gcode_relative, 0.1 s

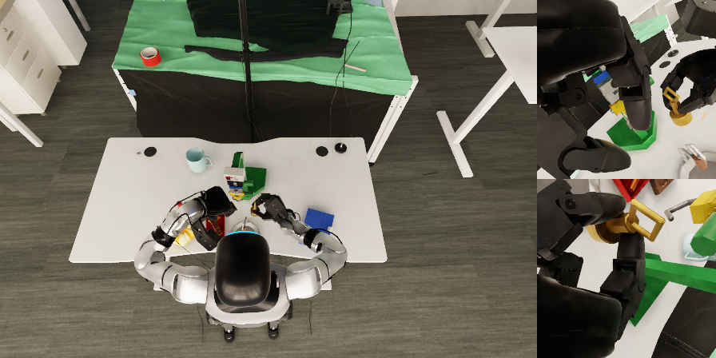R 309 -16 138, 2 94 -35, 100 -3 -1, 14, tips 4 73 129, 3 95 124, -44 44 62. L 248 90 235, 21 8 -97, -30 95 1, 22, tips 17 -66 129, 16 -92 132, -33 -36 59. Camera -162 -46 1157, 50 -2 -86, -5 -100 0

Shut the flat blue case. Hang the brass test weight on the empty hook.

T1 G91 G1 X4.8 Y3.1 Z-2.0 A-0.2 B-0.2 C-1.2 S0.0
T2 G91 G1 X0.0 Y0.0 Z0.0 A0.0 B0.0 C0.0 S29.0
